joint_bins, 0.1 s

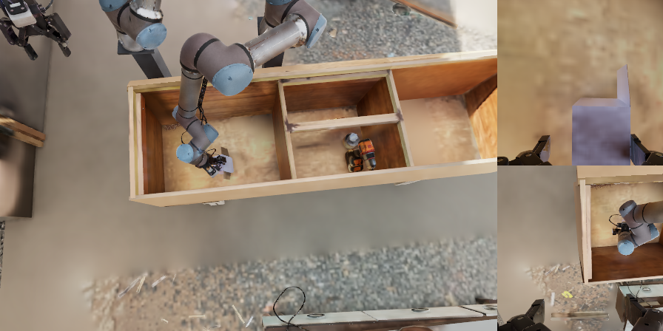R joints 45 -126 112 -94 -69 -42, 375 -363 816, 47 4 -88, -3 100 3, 88. L joints 41 -18 86 -141 -79 -55, 518 -2 70, -3 34 -94, -9 94 34, 88. Camera 855 157 1488, -22 1 -97, 4 100 0

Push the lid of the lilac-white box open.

128 128 128 128 128 128 255 127 129 125 130 128 127 255
